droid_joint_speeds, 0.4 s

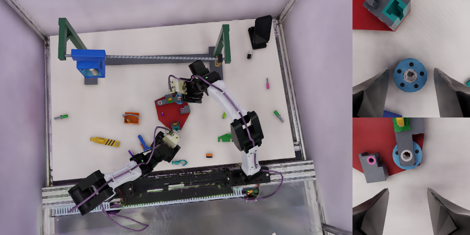R joints 23 121 96 -53 -27 -63, 386 -85 70, 0 50 -87, 100 -1 -1, 57. L joints -61 83 27 11 -12 -12, 176 32 25, 50 -51 -70, -70 -71 2, 61. Camera 40 21 1391, 19 -3 -98, -10 -99 1

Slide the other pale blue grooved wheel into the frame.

[0.00, 0.00, 0.00, 0.00, 0.00, 0.00, 0.35, 0.00, 0.00, 0.00, 0.01, 0.01, 0.01, 0.34]
